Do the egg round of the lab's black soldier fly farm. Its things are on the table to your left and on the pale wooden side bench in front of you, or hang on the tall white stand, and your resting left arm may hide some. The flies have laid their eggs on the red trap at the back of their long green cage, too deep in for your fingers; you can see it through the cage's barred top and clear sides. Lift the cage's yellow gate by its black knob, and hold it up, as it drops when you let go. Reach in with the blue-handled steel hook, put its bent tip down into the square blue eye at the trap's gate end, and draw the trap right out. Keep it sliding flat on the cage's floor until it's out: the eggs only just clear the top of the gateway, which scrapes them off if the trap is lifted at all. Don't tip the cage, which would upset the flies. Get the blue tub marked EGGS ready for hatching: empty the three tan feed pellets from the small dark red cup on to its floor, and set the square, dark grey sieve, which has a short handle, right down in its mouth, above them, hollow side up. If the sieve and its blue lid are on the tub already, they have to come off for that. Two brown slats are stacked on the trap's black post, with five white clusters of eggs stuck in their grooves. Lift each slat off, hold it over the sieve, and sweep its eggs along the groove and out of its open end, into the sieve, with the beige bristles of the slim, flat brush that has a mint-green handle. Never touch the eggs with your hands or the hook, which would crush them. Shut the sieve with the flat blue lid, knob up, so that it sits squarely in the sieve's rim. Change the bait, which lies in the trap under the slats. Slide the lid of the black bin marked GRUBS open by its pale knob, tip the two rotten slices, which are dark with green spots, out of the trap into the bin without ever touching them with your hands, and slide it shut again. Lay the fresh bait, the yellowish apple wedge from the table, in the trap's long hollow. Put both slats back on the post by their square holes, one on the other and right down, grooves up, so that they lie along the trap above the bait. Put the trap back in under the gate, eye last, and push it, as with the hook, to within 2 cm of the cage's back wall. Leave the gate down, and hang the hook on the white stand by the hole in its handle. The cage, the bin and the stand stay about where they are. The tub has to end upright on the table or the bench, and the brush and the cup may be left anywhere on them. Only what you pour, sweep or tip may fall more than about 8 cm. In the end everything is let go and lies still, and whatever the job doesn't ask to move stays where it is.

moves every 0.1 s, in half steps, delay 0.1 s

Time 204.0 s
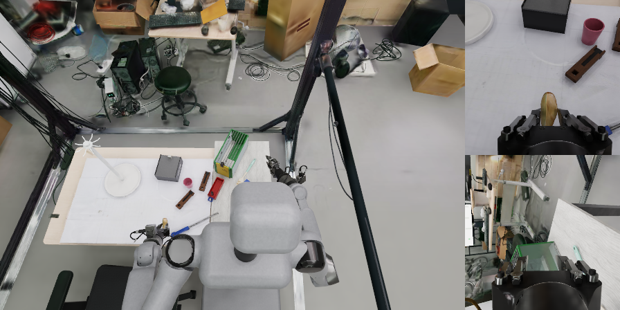C562 R539805402465544582517590459044e590802260 L407827320496581558600499510026e420730195

hold
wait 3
L504500505e498502501
L519502518503502497490e492514506
L541504536508504490490e485532511
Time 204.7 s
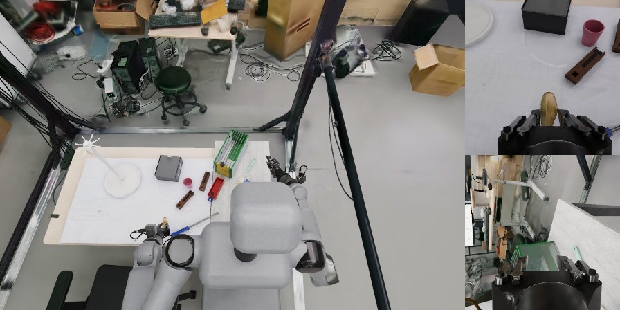C562 R539805402465544582517590459044e590802260 L408827322496581559600498509026e418733195

L560506554511504486490e477550517
L577506568513504481490e469566527
L599500583514508478490e460578538
L611494590515510476490e455586551
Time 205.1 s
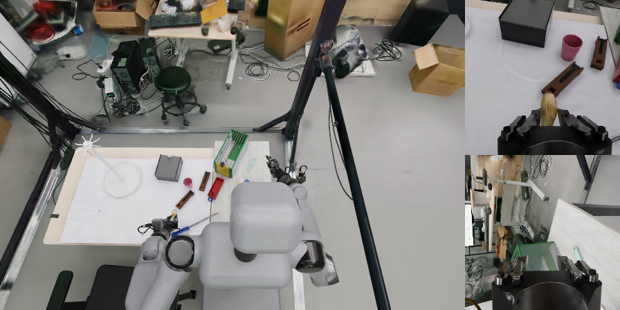C562 R539805402465544582517590459044e590802260 L422827335507575566599485505026e412744201

L624488595515514476490e450592564
L632480594513516476490e447592577
L641472588514520478490e445588591
L643468578513522481490e445580602
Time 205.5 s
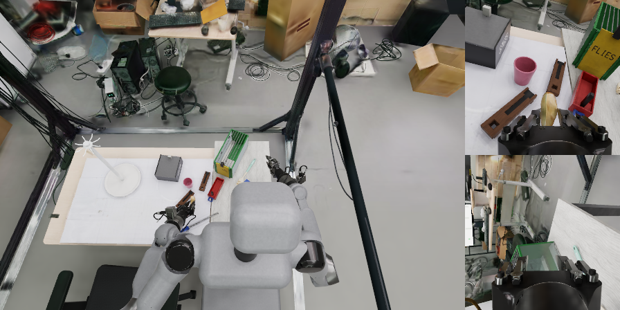C562 R539805402465544582517590459044e590802260 L448823354526565571595470493026e402761216

L640468566509524485490e444570613
L634466554507526490495e444558624
L621470540506528495500e445540626
L604480525504528500500e448522627
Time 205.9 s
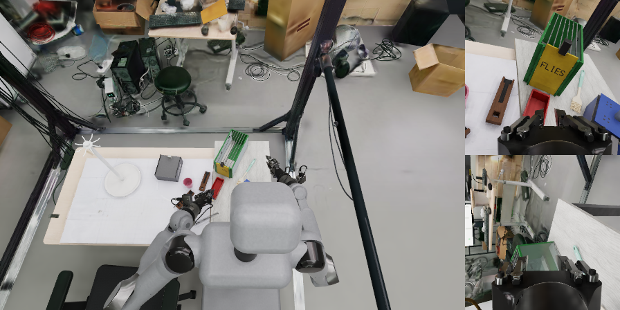C562 R539805402465544582517590459044e590802260 L474817365543558569590463475017e392771235

L500500500500500500500
L500500500500500500500
L513506494496506502500
L518496505
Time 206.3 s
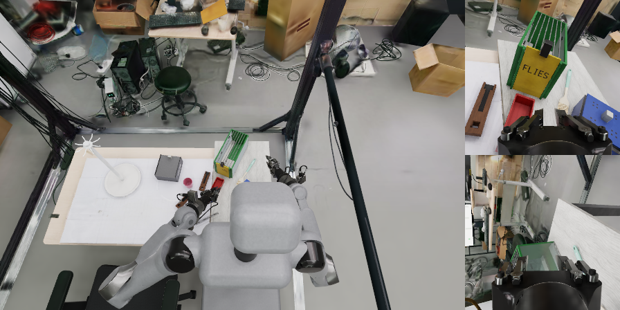C562 R539805402465544582517590459044e590802260 L478815366546558567588463471017e386771245

hold
L501504497e518514485
L503504497e518514485
hold
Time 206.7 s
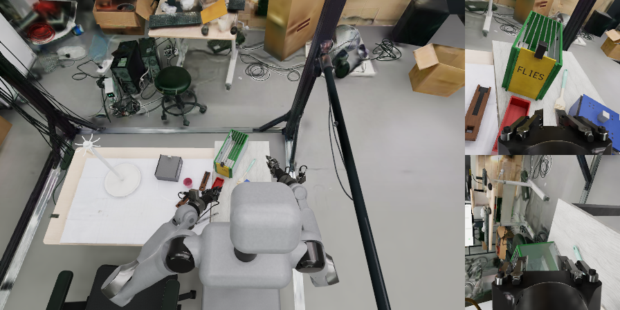C562 R539805402465544582517590459045e590802260 L479816366546558567588463471017e387773246

hold
hold
hold
hold
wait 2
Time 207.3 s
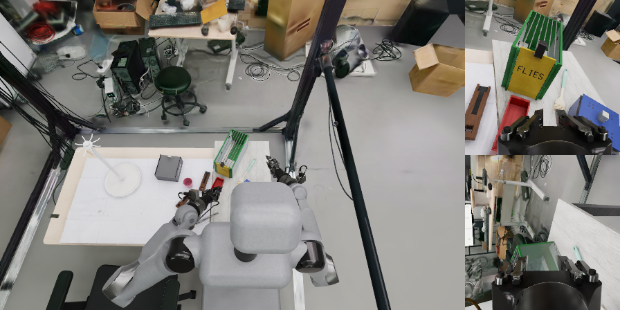C562 R539805402465544582517590459045e590802260 L479816366546559567588463471017e388773245

hold
L491502500501498502500e498494496
L465508500498492505500e487478495
L431516498493486510500e473456493
L400520497491482513500e459434497
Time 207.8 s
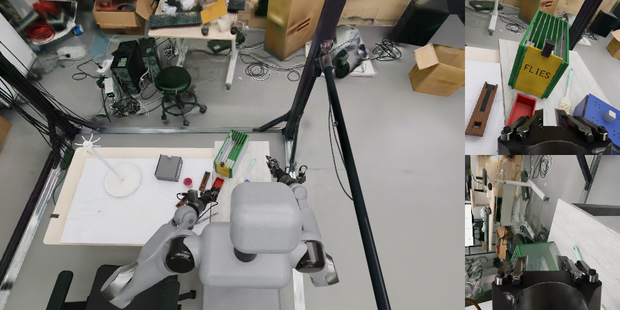C562 R539805402465544582517590459045e590802260 L472818366541561568591465477017e385768244

L379520495488478517500e450414501
L364518496486476522500e445398514
L364508496487476524500e443386528
L373498496487476524500e446380546
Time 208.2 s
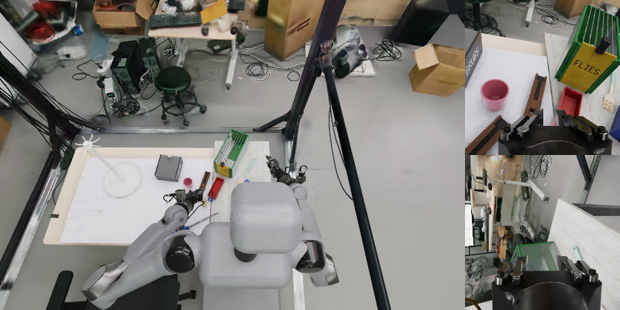C562 R539805402465544582517590459045e590802260 L446822365520572566597476496017e376750248

L391494497484478523500e452382568
L421488501483482521500e460390591
L455488503484486518500e471402610
L488494499482488513500e482422625
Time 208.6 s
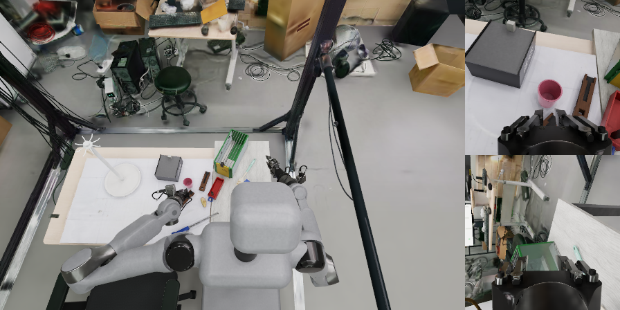C562 R539805402465544582517590459045e590802260 L428820365499581559599491514017e368730264

L522504490479492507500e494444632
L549512482478494505500e505466636
L567518469475494503500e515488636
L586522457475498498500e524508625
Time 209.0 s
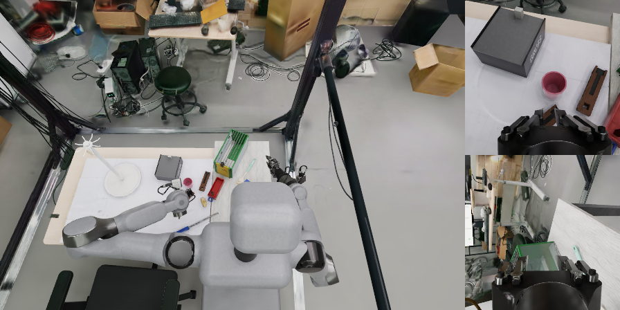C562 R539805402465544582517590459045e590802260 L434823361492590544597498523017e368721288

L589522449476500495500e526522607
L586522442475500494500e528530591
L575516446478500495500e527532574
L556510455483500497500e523528555
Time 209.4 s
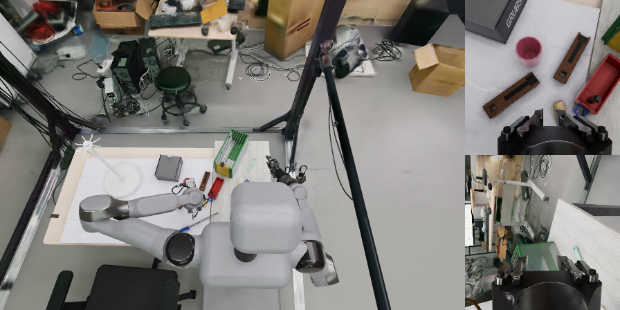C562 R539805402465544582517590459045e590802260 L450827350494596528597499524017e372724306

L536506473490500498500e515518533
L517502488e507508515
L505500496
hold
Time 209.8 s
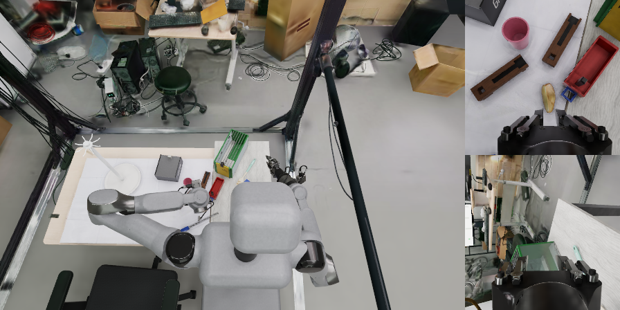C562 R539805402465544582517590459045e590802260 L454827347495597524597499525017e374727312

hold
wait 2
L500506500500500500522
L500512504500498500522
L499522512500496500515
